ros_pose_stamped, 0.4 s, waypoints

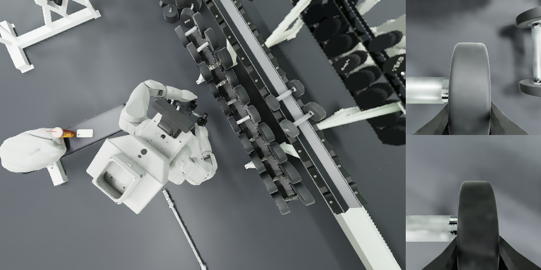R 402 5 224, 53 10 -84, 16 -99 -2, 34. L 396 191 231, -34 -3 -94, -16 99 3, 34. Base. Camera 98 -154 1708, 10 4 -99, 62 -78 4
right_pose: {position: {x: 0.4019, y: 0.0046, z: 0.2240}, orientation: {x: -0.957, y: -0.074, z: -0.279, w: 0.032}}
right_gripper: {position: 0.0340}
left_pose: {position: {x: 0.3958, y: 0.1908, z: 0.2307}, orientation: {x: 0.083, y: -0.981, z: -0.001, w: 0.175}}
left_gripper: {position: 0.0340}
base: {forward: 0.0000, left: 0.0000, turn_left: 0.000}

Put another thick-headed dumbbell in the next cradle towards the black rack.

right_pose: {position: {x: 0.4018, y: 0.0092, z: 0.3507}, orientation: {x: -0.950, y: -0.060, z: -0.296, w: 0.083}}
right_gripper: {position: 0.0000}
left_pose: {position: {x: 0.3949, y: 0.1935, z: 0.3776}, orientation: {x: 0.093, y: -0.983, z: -0.055, w: 0.149}}
left_gripper: {position: 0.0000}
base: {forward: 0.0000, left: -0.0001, turn_left: 0.000}
